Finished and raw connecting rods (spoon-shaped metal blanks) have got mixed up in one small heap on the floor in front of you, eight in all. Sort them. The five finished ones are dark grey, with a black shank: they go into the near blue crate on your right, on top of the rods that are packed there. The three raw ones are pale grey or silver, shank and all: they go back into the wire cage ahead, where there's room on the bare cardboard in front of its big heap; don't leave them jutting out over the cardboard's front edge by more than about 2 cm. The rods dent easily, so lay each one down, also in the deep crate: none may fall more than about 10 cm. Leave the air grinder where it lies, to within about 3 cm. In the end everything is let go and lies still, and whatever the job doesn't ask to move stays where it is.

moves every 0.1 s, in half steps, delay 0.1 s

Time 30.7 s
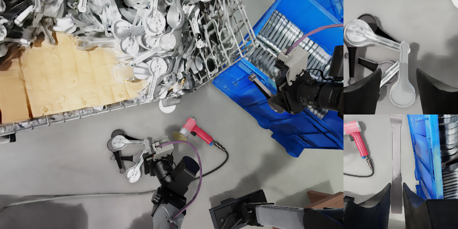C574 R598626291482589541576486564016 L517692252468563570593510534052

R501500498
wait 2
R526496504499514496490
R552492507497528491490
R575488514498544487490
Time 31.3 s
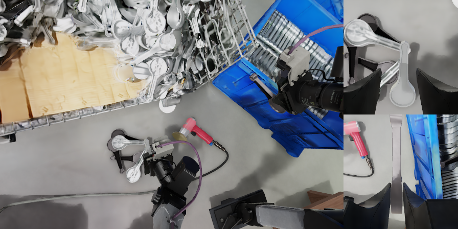C574 R600625291483589542577485562016 L517692252468563570593510534052

R586492526498552485490
R590508535496556486490
R592516540495558488490
R591518544497558489490
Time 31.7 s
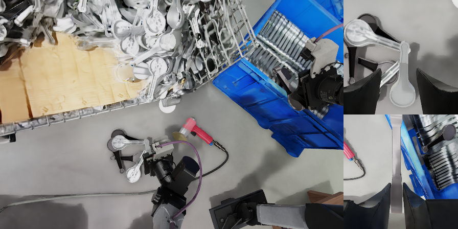C574 R612620294499588547588478543016 L517692252468563570593510534052

R590516548500558492490
R586524553504556495490
R583532556505556497490
R575542562506556502490
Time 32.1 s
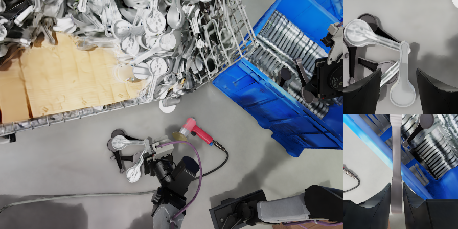C574 R625621302513586549595475518016 L517692252468563570593510534052

R566550566505554504490
R550562569507552504490
R539570572508550507490
R523578570508548509490
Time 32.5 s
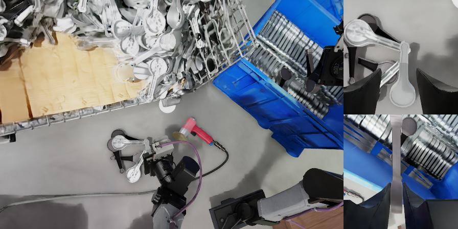C574 R635626312523584550597476494016 L517692252468563570593510534052

R513588567503546509490
R506594564503544509490
R504600562503544511490
R499602558505542512490
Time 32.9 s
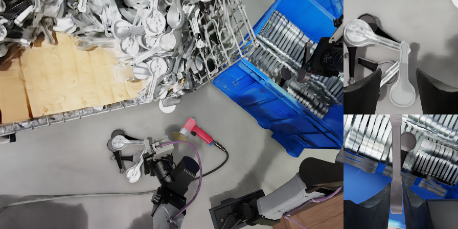C574 R638634323530581551595482473016 L517692252468563570593510534052

R492610554502540515490
R497622545499538516490 L500512508501504498500
R503628540501538519490 L500524515502508494500
R507628531499536518490 L500536515497510495500
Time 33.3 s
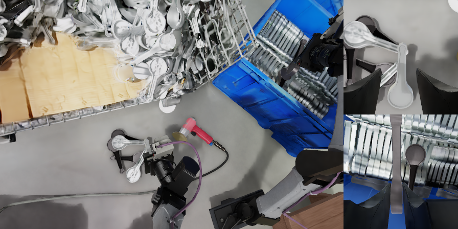C574 R639643331532580551590491458016 L517692253469562572594508534052

R511628520497532516490 L493566504492510500500
R511630514496528513490 L493584502492510500500
R507608504493520508490 L491572495491508502500
R507592496490514505490 L489556488489506503500
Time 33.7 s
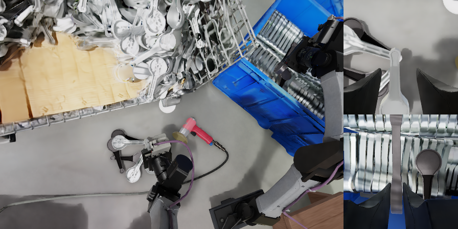C574 R640657337532580551584501446016 L517701257474561575595503530052

R508578494491512503490 L495536496495504503500
R508566494491510502490 L496526499
R506560493491508502490 L493520494495502503500
R506554493491508502522 L495512496496500501471
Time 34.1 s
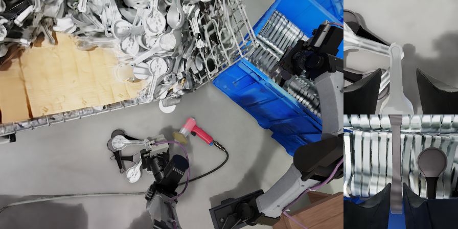C574 R640662337532580550583502444016 L517706256475562574596504529052

R506552493491508502522 L496508499496500501471
R506520493492508500517 L496508499496500501462
R506490493492506500500 L496508499498500501477
R507486496492506500500 L498508499498500501483
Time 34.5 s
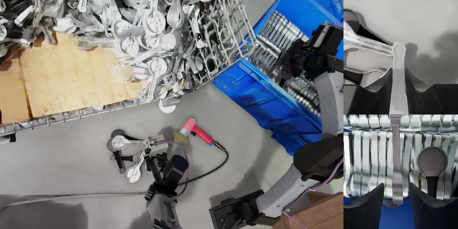C574 R640662336532582548582501443037 L517706256475562574596505529018

R502462501498504499500 L496498499498500501483
R495454490496500501500 L498486499498500501483
R489450486494498500500 L498478499
R470436474495492503500 L482438511498500499490
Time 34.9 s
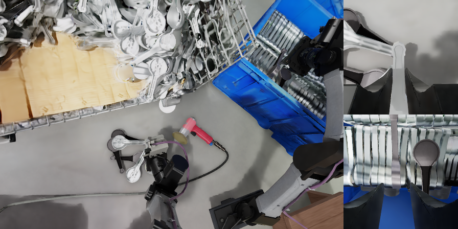C574 R639653333531583546582500443037 L516706255475564573596506528018

R449432460494486505500 L467400528
R453452463494486505500 L462388549511500493490
R461446482504488501500 L473396561517504491490
R469450493507490498500 L481420555514506494490
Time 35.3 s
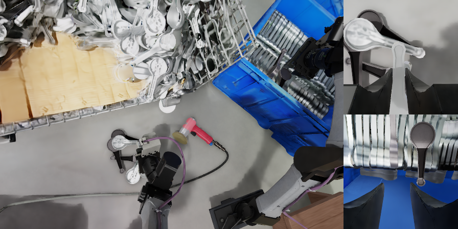C574 R636647327527587541584500445037 L508698254472568568595508531018

R473464494504490499500 L487436542512508495490
R476472495502492499500 L494438542512506495490
R476474495502492499500 L496436543514506496490
R478472498505494497500 L502438542516504496490
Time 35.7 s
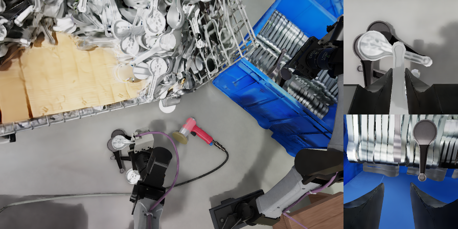C574 R634645326526587542585501447037 L503695257474569567595508529018

R480472498505494497500 L503440540516504496490
R482474499505494497500 L501442538516502496490
R482480499502494499500 L497440539516502496490
R484484499502494499500 L496438541516502496490
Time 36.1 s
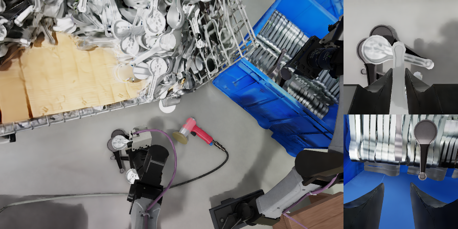C574 R633643326526586543585501447037 L502694258474570567596508529018

R484484499502494499500 L498440541516502496490
R485484500 L503442539516502496490
R490488499 L509446534518502497490
R496494499 L509446532518502497490
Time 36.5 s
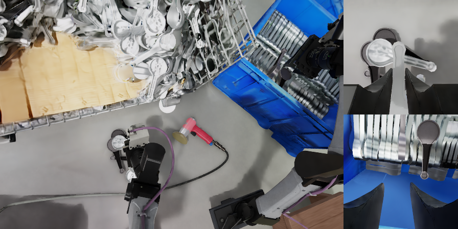C574 R632642326525586545586501449037 L500693259475570566596508529018

L509446532518502497490
L509448532518502497490
L508456529514500496490
L505474518509500498490
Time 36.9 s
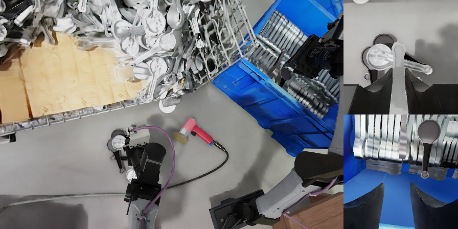C574 R631641325525586545586501450037 L501688261476567570596505528018

L504490507
hold
hold
L473480515
L443460531501500498490
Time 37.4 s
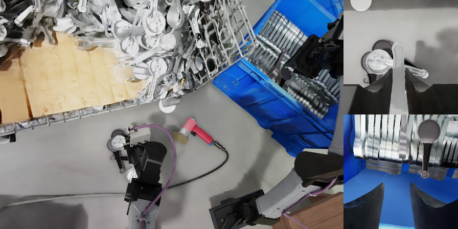C574 R631641325525586545586501450037 L501686263476566572596504528018

L425448540
L429446541501504498490
L440460539497508497490
L441468537497508497490
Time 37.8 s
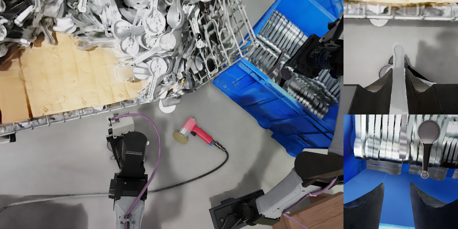C574 R631641326525586545586501450037 L490679268474565571595503532018

L442472541497508497490
L440486540495508496490
L440500540493508496490
L439510538489508495490
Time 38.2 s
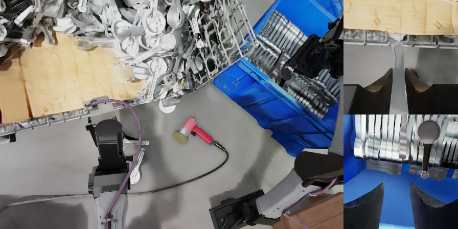C574 R631641326525586545586501450037 L476669276474564573595501532018

L438510540489508495490
L437508544493508496490
L439506544493508496490
L439512542491508495490
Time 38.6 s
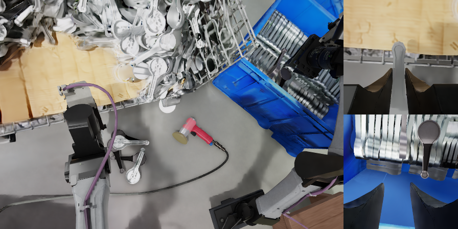C574 R631641326525586545586501450037 L464666283475565572595501532018

L437514544493508496490
L435516543493508494490
L433520543493506494490
L434524545493506494490
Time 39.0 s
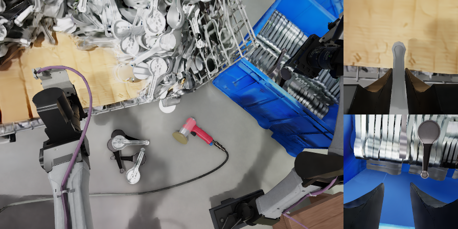C574 R631641326525586545586501450037 L452663291476566571595500531018

L434526545493506494490
L434530545493506494490
L432532544493506494490
L432534544493506494490
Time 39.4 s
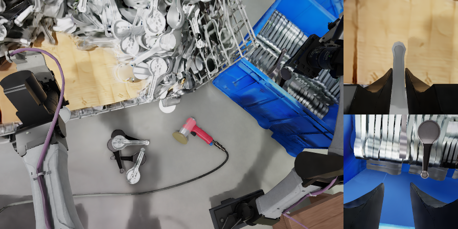C574 R631641326525586545586501450037 L439662298477567571595500531018

L432540544493506494490
L432546544495506494490
L438550540495506494490
L456564529493506494490
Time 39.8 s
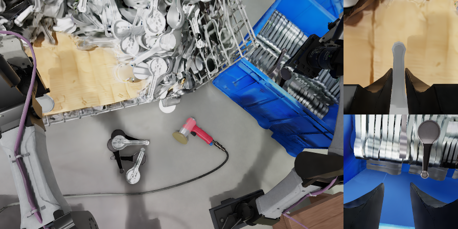C574 R631641326525586545586501450037 L427662306478567570595499531018

L473574521493506494490
L492576512493506494490
L501576504494504492490
L501562502495504494490
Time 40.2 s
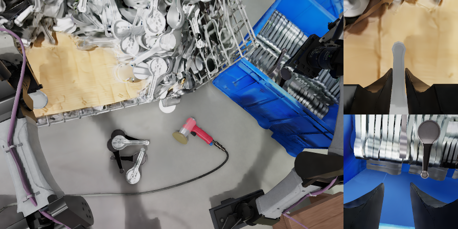C574 R631641326525586545586501450037 L422667309478568570595499530018

L503558497493502494490
L507564492490502491520
L507564492490502491520
L507556492490502491516
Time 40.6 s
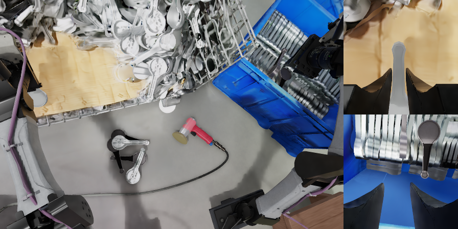C574 R631641326525586545586501450037 L421667311478566572595500530028

L505548491490502491500
L510522488487506494500
L513496485485508495500
L520486487485514502500
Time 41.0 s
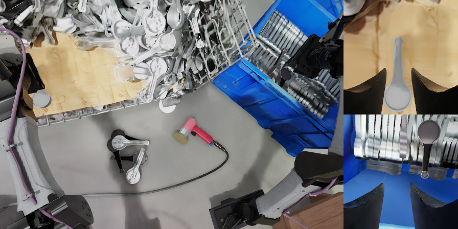C574 R631641326525586545586501450037 L423667309480570569596499529037

L526492489488518505500
L532510484484520504500
L532508484487520502500
L532500491491518503500
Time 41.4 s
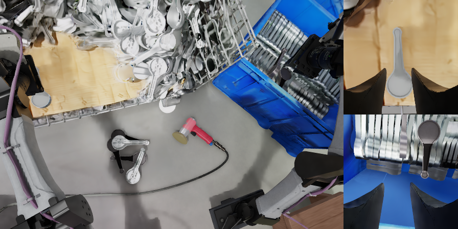C574 R631641326525586545586501450037 L424665305483575564597502523037

L533494495493516502500
L534492491493516502500
L532488491493514502500
L533486489495514503500
